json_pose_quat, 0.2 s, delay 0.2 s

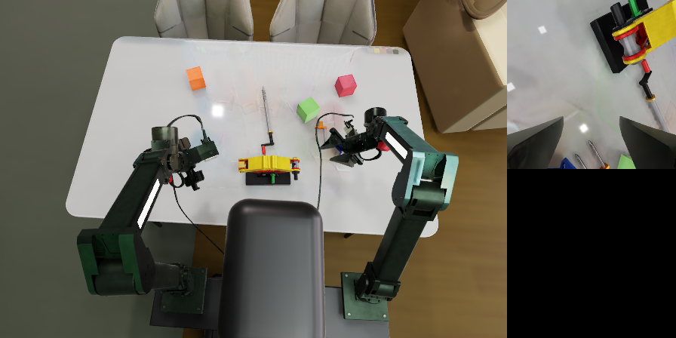R 421 -184 84, 4 62 -78, 43 70 58, 59. L 351 248 153, 37 -19 -91, 87 42 27, 60. Camera 46 49 949, 34 2 -94, 3 -100 -1
{"right": {"position": [0.421, -0.184, 0.084], "rotation": [0.053, -0.213, -0.919, -0.326], "gripper": 0.059}, "left": {"position": [0.351, 0.248, 0.153], "rotation": [0.211, 0.538, 0.815, 0.025], "gripper": 0.060}}

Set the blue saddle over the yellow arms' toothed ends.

{"right": {"position": [0.469, -0.239, 0.071], "rotation": [0.106, -0.391, -0.908, -0.103], "gripper": 0.072}, "left": {"position": [0.352, 0.248, 0.153], "rotation": [0.211, 0.539, 0.815, 0.025]}}
